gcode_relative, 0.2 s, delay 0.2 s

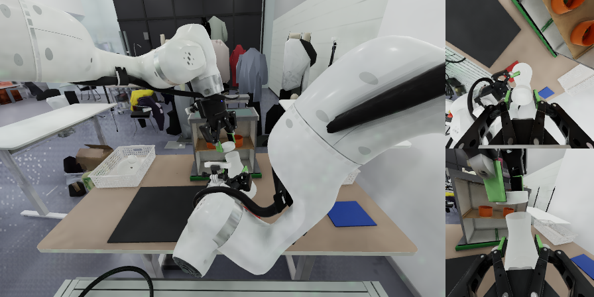R 437 -58 174, 95 -31 4, -31 -92 25, 64. L 447 -26 264, -8 -23 -97, 74 -66 10, 52. Camera -102 -43 547, 88 4 -47, 3 -100 -4

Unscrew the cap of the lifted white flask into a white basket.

T1 G91 G1 X14.7 Y-41.0 Z-7.8 A2.9 B-1.1 C-5.1 S24.3
T2 G91 G1 X16.6 Y52.9 Z-7.4 A1.0 B-1.0 C3.7 S12.1
